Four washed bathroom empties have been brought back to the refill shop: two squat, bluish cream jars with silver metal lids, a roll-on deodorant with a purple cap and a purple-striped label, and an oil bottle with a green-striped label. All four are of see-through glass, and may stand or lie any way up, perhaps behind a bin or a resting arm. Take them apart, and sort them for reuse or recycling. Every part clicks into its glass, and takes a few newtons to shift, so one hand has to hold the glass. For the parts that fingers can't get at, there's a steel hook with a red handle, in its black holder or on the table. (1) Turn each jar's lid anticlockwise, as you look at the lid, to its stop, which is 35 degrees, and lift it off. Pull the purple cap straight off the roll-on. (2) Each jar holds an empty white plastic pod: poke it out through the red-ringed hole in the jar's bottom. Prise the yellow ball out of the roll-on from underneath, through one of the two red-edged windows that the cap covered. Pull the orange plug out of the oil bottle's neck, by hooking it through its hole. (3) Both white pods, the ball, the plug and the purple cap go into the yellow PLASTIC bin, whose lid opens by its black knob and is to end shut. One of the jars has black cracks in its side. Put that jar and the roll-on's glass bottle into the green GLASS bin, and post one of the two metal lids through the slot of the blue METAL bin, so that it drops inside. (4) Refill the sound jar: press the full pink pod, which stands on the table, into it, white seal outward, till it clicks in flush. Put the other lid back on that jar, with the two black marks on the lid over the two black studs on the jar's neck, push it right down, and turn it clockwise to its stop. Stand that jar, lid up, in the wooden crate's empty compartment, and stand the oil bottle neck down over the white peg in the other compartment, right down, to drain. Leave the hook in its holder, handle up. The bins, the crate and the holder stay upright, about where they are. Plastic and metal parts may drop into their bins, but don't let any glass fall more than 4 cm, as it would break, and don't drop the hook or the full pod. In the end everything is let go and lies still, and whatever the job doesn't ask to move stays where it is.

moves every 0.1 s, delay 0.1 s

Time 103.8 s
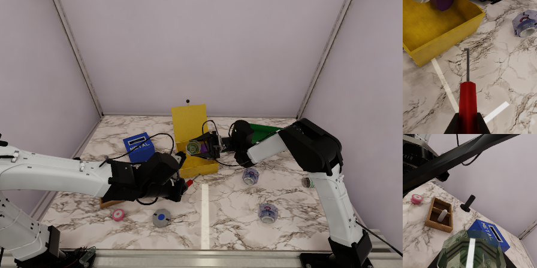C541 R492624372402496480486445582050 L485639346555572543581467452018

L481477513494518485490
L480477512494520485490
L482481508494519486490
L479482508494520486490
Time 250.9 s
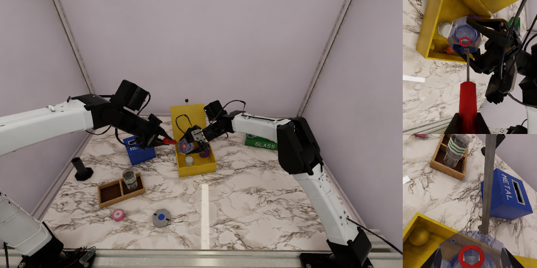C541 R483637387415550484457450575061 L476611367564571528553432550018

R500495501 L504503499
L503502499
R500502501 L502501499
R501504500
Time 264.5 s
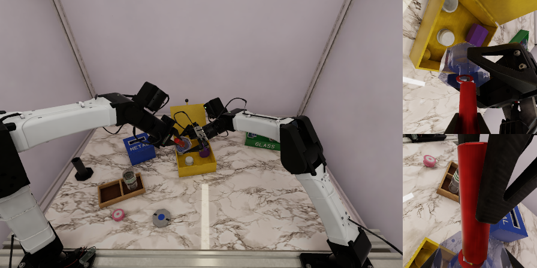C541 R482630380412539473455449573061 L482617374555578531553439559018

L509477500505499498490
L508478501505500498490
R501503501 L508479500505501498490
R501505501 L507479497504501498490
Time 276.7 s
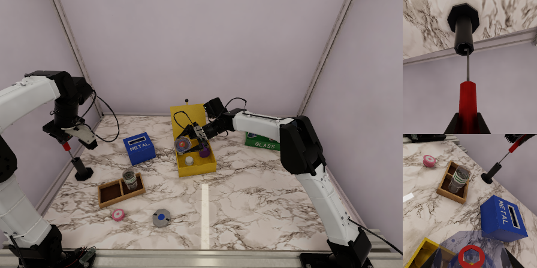C541 R481630380412539473455449573061 L382619370452587507479496402018

L499517510508499500490
L499509509508499500490
L499506507508499500490
L499503506507499500490
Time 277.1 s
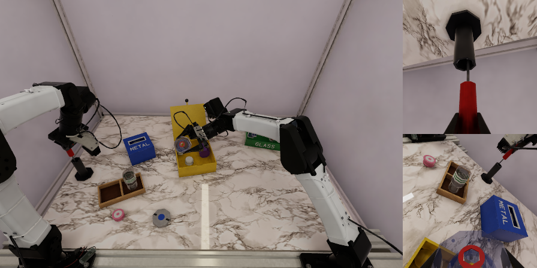C541 R481630380412539473455449573061 L382626371452587508479497402018

L499505504506499500490
L499503503505499500490
L499502504505499500490
L499501505505499500490
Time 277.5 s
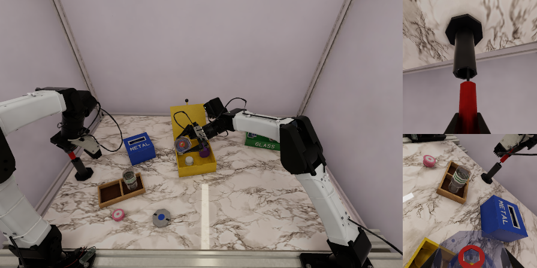C541 R481630380412539473455449573061 L382629370452587507479497402018

L499499505506499500490
L499500504505499500490
L499501503504499500490
L499499502504499500490
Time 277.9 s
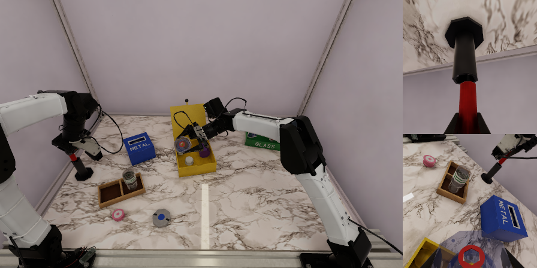C541 R481630380412539473455449573061 L382631370452587507479497402018

L499497503504499500490
L499496503504499500490
L499494504504499500490
L499494504504499500490
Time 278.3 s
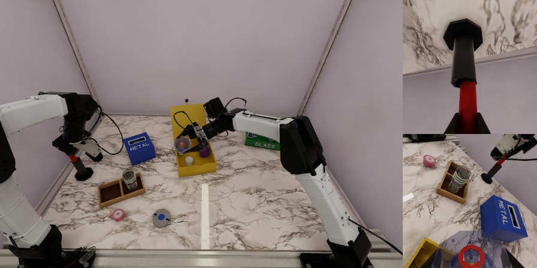C541 R481630380412539473455449573061 L382632370452587507480497402018

L499494503504499500490
L499494503504499500490
L499495503504499500490
L499496502
L500498501
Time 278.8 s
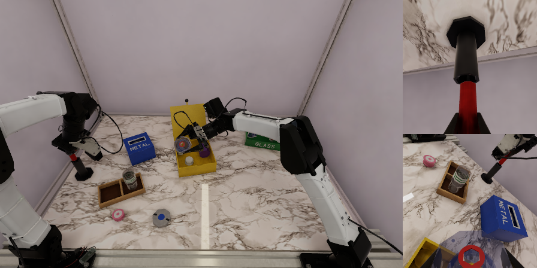C541 R481630380412539473455449573061 L382630371452587510480500402018

hold
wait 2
L501501500
L502501500500500499490
L502501500
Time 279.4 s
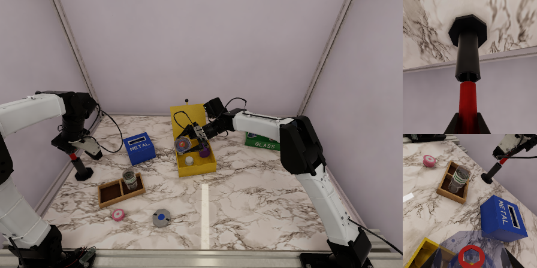C541 R481630380412539473455449573061 L382630371452587510481501402018

L502501500
L502501500
L502501500
L502501500
L502501500
L502500500
L502501500
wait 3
L502500500
L503500500500501498490
L502500500
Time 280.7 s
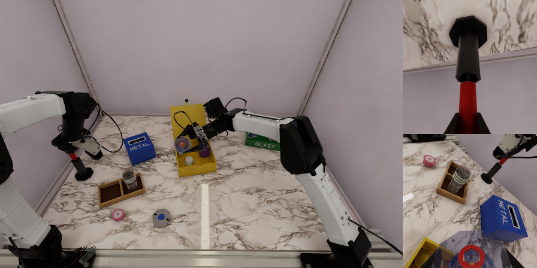C541 R481630380412539473455449573061 L382630371453588510481501402018

hold
hold
hold
hold
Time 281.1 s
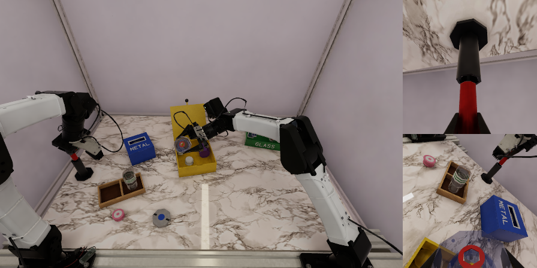C541 R481630380412539473455449573061 L383631371454588510480501402018

hold
L500501500
L500503501499500500490
L500505501498500500490
L500507501497500500490
L500509501496500501490
L500511501495500501490
L500511501495500501490
L499511501496500501490
L499509501496500501490
L499507500497500501490
L499507501497500501490
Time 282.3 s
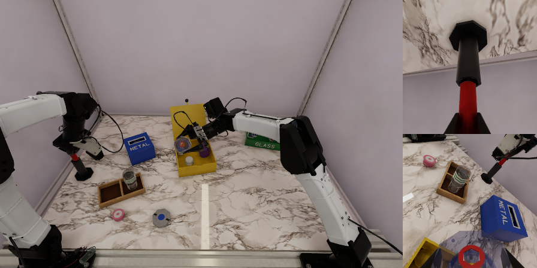C541 R481630380412539473455449573061 L383631371454588509480500402018

L499508501497500501490
L499507501
L499505500
hold
hold
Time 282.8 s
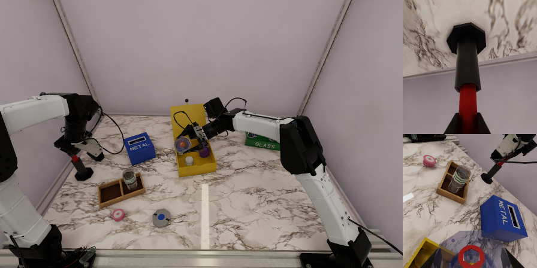C541 R481630380412539473455449573061 L383633371454588507480497402018

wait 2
L499502502502500500490
L499505505504500500490
L500509502504500501490
L501510499503501501490
L501506499503500500490
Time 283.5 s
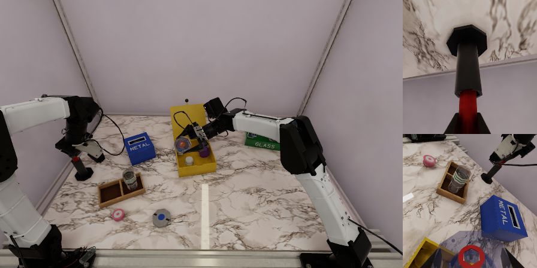C541 R481630380412539473455449573061 L383637371453588507480498402018

L499500500503500500490
L499498500
hold
L501498501
L501498501
L501498501503500500525
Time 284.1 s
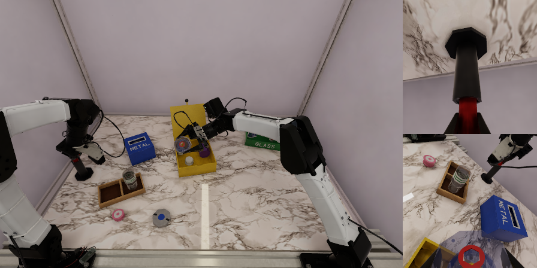C541 R481630380412539473455449573061 L383637371453588508480499402018

L500498501502500500525
L500498501502500500523
L500497500
L500498499
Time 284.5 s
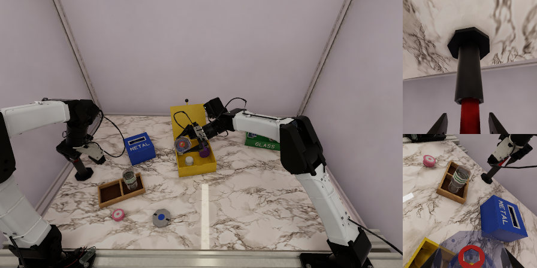C541 R481630380412539473455449573061 L383637372453588510480501402042

L500498498
L500500498
L505490491497499500500
L510481485494498500500
L515470490497499500500
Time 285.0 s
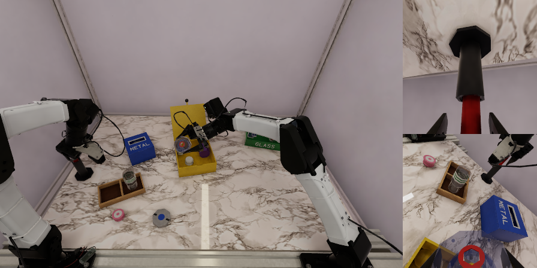C541 R481630380412539473455449573061 L384635370453588508480499402042

L519461500501500500500
L524461496502500497540
L529463487500500494540
L533476474497500491526
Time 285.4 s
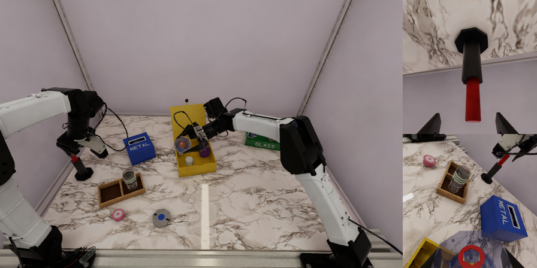C541 R481630380412539473455449573061 L391625370455589512478502402081

L537486466496501489500
L539495462495500488500
L529500470495499490500
L527508469493499490500
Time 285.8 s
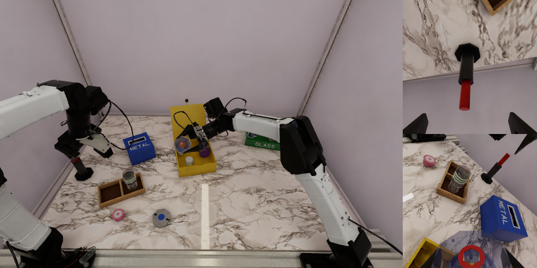C541 R481630380412539473455449573061 L401620362463592514475504403081

L528514468493499490500
L533517463493500489500
L528512470495500491500
L528511471496499490500
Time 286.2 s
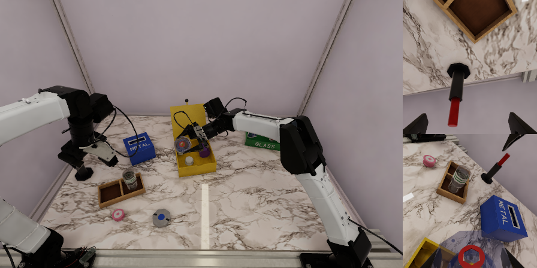C541 R481630380412539473455449573061 L408624354470595511472502404081

L528514471495498490500
L532519466494499489500
L528515474495499491500
L528516475496498490500
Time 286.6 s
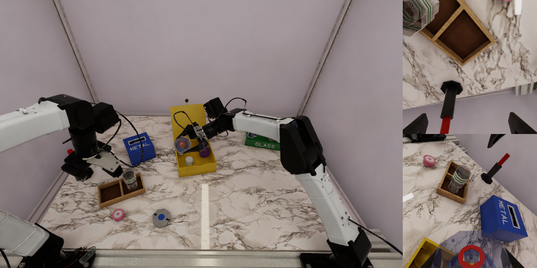C541 R481630380412539473455449573061 L415628344476597507470500404081

L529518475496498490500
L533523470496499489500
L528517477496499490500
L527519479497498489500
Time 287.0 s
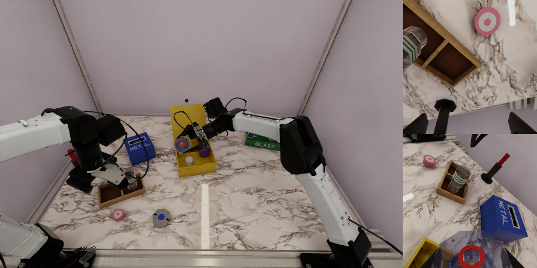C541 R481630380412539473455449573061 L422633336482598506468500405081

L526521481497497489500
L527525479496498489500
L527522480496499490500
L522514489497498491500
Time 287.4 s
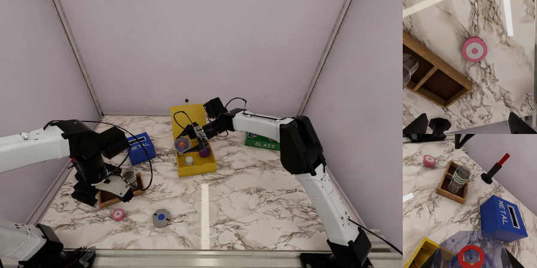C541 R481630380412539473455449573061 L428640330490599504468500405081

L517514493497497492500
L514514495497497493500
L512516494497498494500
L512515494497499494500
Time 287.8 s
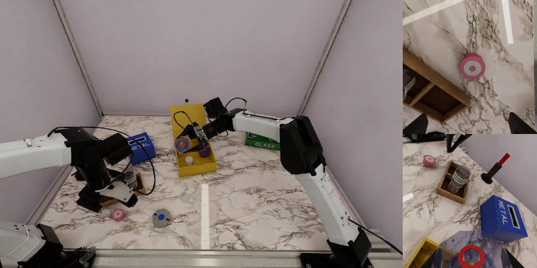C541 R481630380412539473455449573061 L430643329493600503469501405081

L512512495497499494500
L511511496497499494500
L511510496497500495500
L510511495497500495500
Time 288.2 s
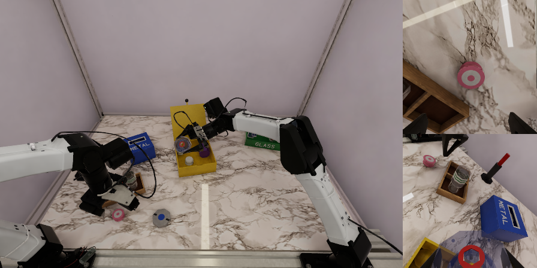C541 R481630380412539473455449573061 L431646328496600503469501405081

L509509495497500496500
L508507495497499496500
L508503496498499496500
L508502497497499497500
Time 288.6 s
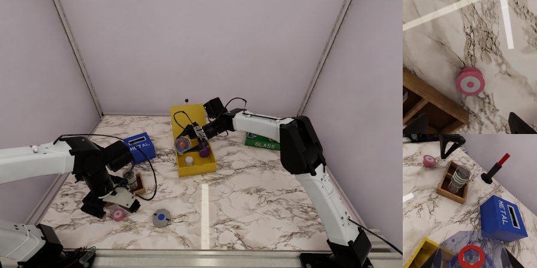C541 R481630380412539473455449573061 L431648328497600503468502405081

L507502496497499497500
L506502496497499498500
L506502497497499498500
L504502498
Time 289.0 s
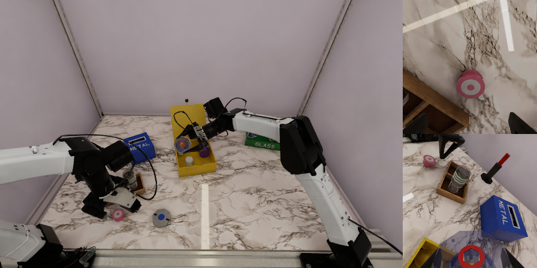C541 R481630380412539473455449573061 L433648327499600502469501405081

L502502499
hold
hold
hold
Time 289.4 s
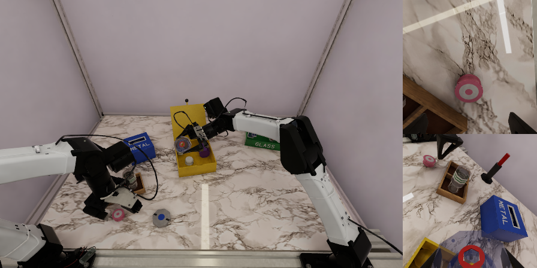C541 R481630380412539473455449573061 L433648327500600500469500405081

hold
R502497502496502498490 L504506503502503499500
R503495504491504496490 L509514504503506498500
R505493504485506492490 L509521504503506498500
R506495500478508489490 L505526502502505499500
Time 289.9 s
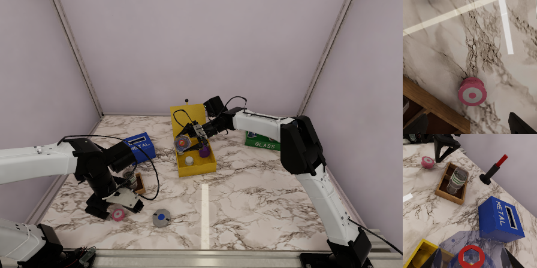C541 R481624381411538474456450575061 L435652327501600501467501405081

R509503497473510486490 L500526499500504500500
R511513494469511483490 L497525497499503501500
R512517491467511482490 L497517498499503501500
R511513490468512482490 L498510499
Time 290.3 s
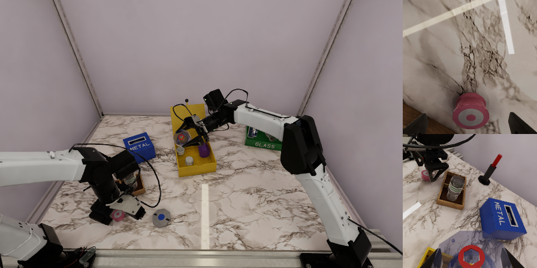C541 R482621380413541472458468585061 L434658326499600500467499406081

R511512489469512483490 L500504500
R512512488469512483490 L500502499
R512507486470512484490 L498502498
R512504484470513484490 L498502498
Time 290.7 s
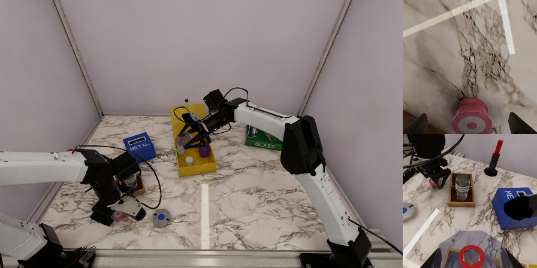C541 R484623378415544470464495593061 L435659327500600500466500406081

R512501482470513484490 L498501498500501501460
R514498479471513484490 L499500499500501500460
R514492479472513485490 L500500500501500500460
R514490478472513486490 L500500500501500500460
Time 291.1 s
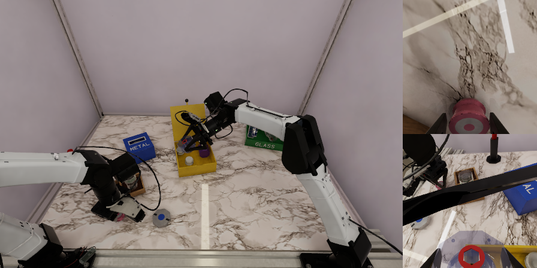C541 R487624375418547469478524595061 L434660326500600500464500407037

R513490477473512486490 L500499501501500500463
R513493475472512485490 L500499500501500500464
R513496474472512485490 L500500500501500500464
R513497473471512485490 L500500500501500500464
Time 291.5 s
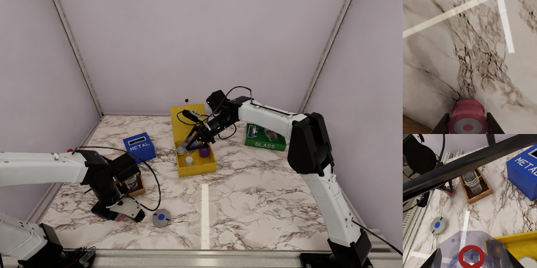C541 R489622371419548468490543590061 L434660326500600500464500407037

R513497473472512485490
R512496474472512485490
R512496474472512485490
R512497474472512485490
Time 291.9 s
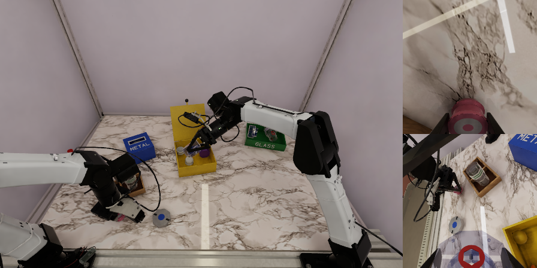C541 R491621366420549465507565576061 L434660326500600500464500407037

R513498473472512485490
R513498473472512485490
R513498473472512485490 L495497496498499502490
R512497473472512485490 L490494491495499504490
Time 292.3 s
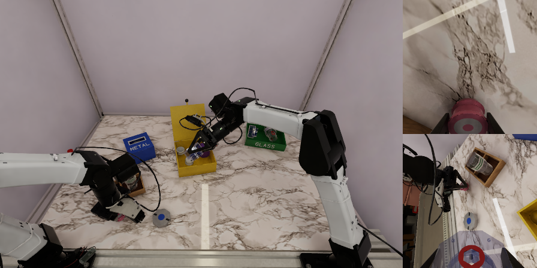C541 R493621362422550463520577561061 L434660326500600500464500407037

R512498473472512485490 L495482496498500502490
R513499472472512485490 L501470502501500500490
R513500472472511485490 L505471506
R513500472471511485490 L506477508502500498490
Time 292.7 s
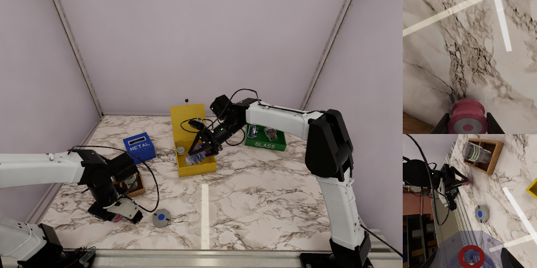C541 R495621357423551461535584540061 L434655326500600501464501407037

R512499473471511486490 L501488503
R513500472471511485490 L499494499
R513499471470511486490 L500494501
R512498471470510486490 L501494502
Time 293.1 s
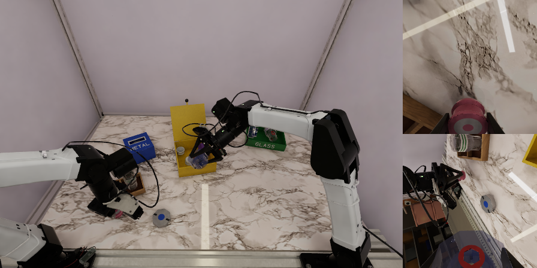C541 R497622354425551459549585518061 L434653326500600501464501407037

R512499470470510486490 L501494502
R512498470470510487490 L502496502
R512499469469510487490
R512498470469510487490
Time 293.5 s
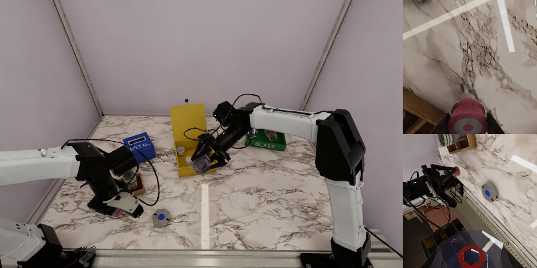C541 R499623349426551456560580494061 L435652327500600501464501407037

R511498471469509487490 L505487500500496498490
R511500471469509487490 L511474500500492497490
R511501472471508488490 L521464500500489495490
R512502472472508488490 L528462497499486493490
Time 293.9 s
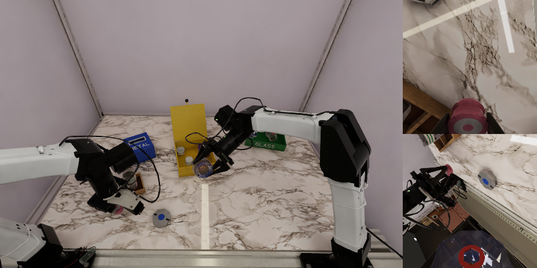C541 R501624345427549452566569471061 L437646328502600503467503405037

R510500474475507490490 L529467493497486494490
R509499475476506491490 L531473491496484494490
R508499477477506491490 L534476492495484495490
R508500478477505492490 L535478493496484495490
